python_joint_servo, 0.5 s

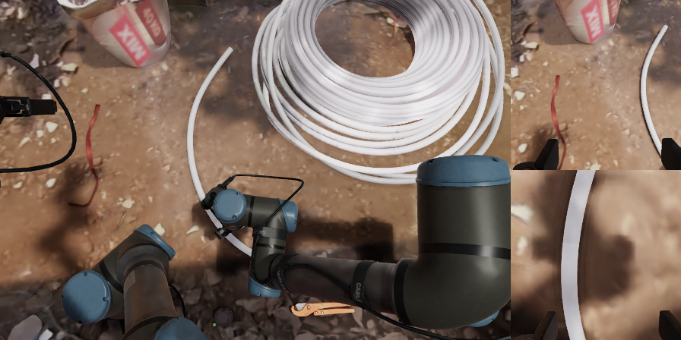R joints -7 -120 -108 -42 90 37, 204 114 115, 2 2 -100, 72 -69 1, 88. L joints -46 -55 -109 -86 72 41, 378 497 558, 47 -1 -88, -2 -100 0, 88. Camera 77 43 1131, 28 1 -96, 1 -100 -1
right.servo_j([-0.120, -2.087, -1.893, -0.727, 1.576, 0.639])
right.gripper.move(0.088)
left.servo_j([-0.810, -0.955, -1.899, -1.498, 1.260, 0.709])
left.gripper.move(0.088)

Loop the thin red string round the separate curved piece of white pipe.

right.servo_j([-0.055, -2.191, -1.861, -0.673, 1.601, 0.662])
